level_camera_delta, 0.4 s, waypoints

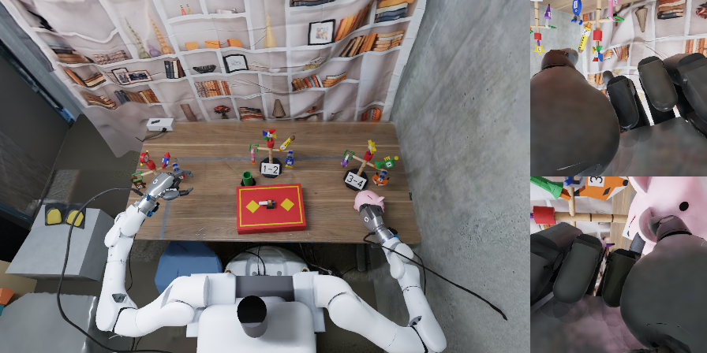R 466 1300 527, 48 48 74, 69 31 -65, 10, tips -33 -154 230, -33 -171 229, -9 -140 134, 11 -142 126, 27 -153 114. L -335 1087 557, 77 58 26, -2 -39 92, 39, tips -42 145 229, -42 194 229, -13 148 138, 9 151 137, 24 157 120. Camera 1416, -2 88 47, 100 2 0

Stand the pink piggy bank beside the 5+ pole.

R499499500500499500490 L500500500500500500499t500500500i500501500
